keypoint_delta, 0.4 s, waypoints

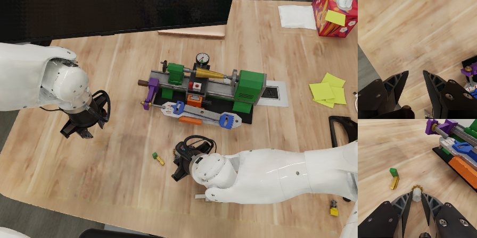R 8 777 277, -38 77 51, 70 -13 71, 19. L -239 652 307, 1 100 -1, 61 0 79, 35. Camera 802, 0 88 47, 100 0 0

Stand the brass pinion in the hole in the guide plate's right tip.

R539398552546531467516536444 L606540480511500495491500501
